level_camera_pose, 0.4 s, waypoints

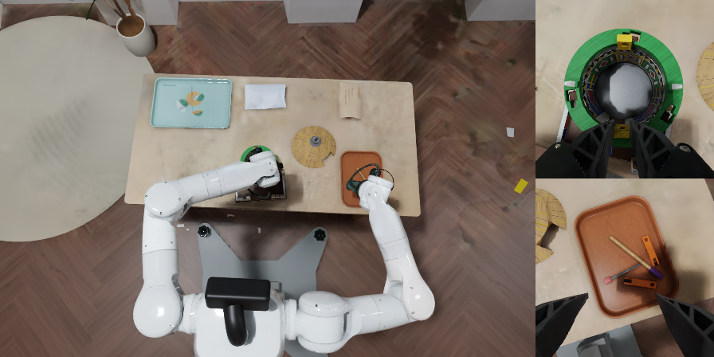R 338 1278 292, 11 95 29, 93 0 -36, 74. L -39 1284 364, -7 97 24, 96 0 29, 16. Camera 1398, -1 97 26, 100 1 0
R585819323511595529593500464074 L490821341493597524596500529016

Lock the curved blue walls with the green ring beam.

R585819323511595529593500464075 L490823341493597524596500529000
